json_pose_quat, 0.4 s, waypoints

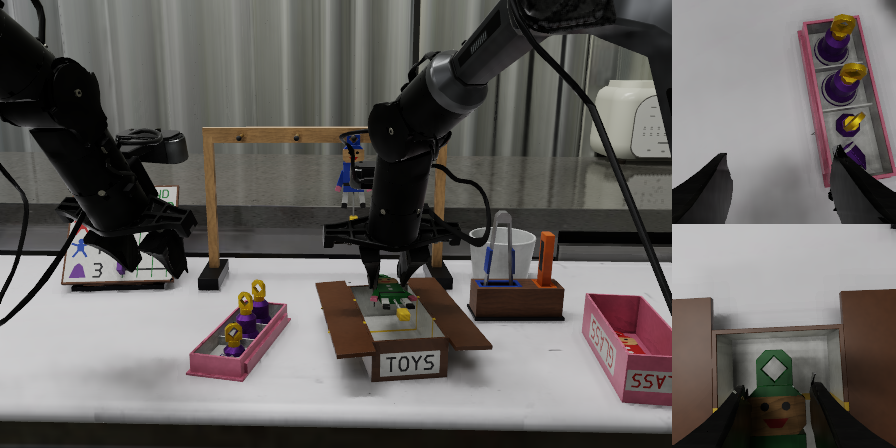R 444 -95 72, 45 8 -89, 15 -99 -1, 30. L 351 154 117, 50 -19 -85, -35 -94 1, 50. Camera -271 -71 323, 97 5 -25, 5 -100 0
{"right": {"position": [0.444, -0.095, 0.072], "rotation": [0.024, -0.969, -0.073, -0.233], "gripper": 0.030}, "left": {"position": [0.351, 0.154, 0.117], "rotation": [0.051, 0.946, -0.170, 0.271], "gripper": 0.050}}

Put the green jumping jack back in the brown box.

{"right": {"position": [0.446, -0.097, 0.037], "rotation": [0.021, -0.970, -0.074, -0.229], "gripper": 0.019}}
